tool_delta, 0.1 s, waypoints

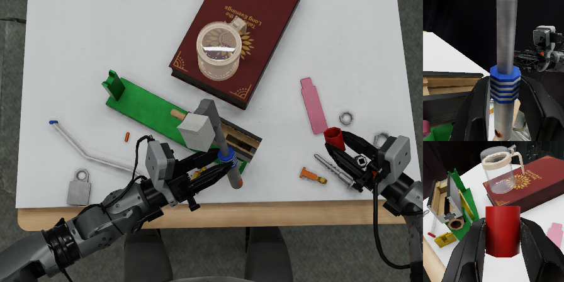R 205 772 142, -72 20 66, 69 26 68, 28. L 17 740 108, 89 -2 45, 38 -49 -78, 25. Camera 952, 0 98 18, 100 0 0

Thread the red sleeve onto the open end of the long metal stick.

R500500500500501500472 L548523560520507489475
